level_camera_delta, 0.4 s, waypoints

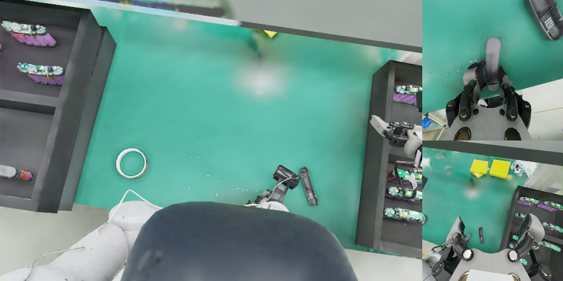R 402 699 214, -9 59 80, 100 4 9, 121. L 180 1041 40, 13 96 25, 86 1 -52, 25. Camera 1068, 0 98 22, 100 0 0

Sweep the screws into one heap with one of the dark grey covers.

R500500500500500500500 L496512496497495500475
